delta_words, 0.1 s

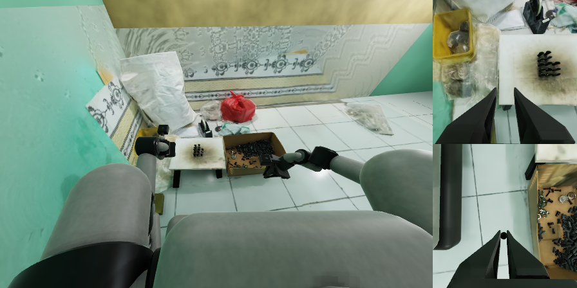R 231 557 334, -46 89 0, -2 -1 100, 11. L -231 514 448, -3 79 62, 100 1 3, 30. Base. Camera 732, 0 72 69, 100 0 0

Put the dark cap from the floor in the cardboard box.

R tipaway 0 close 11 L right 0 tipaway 0 close 1 B511501500
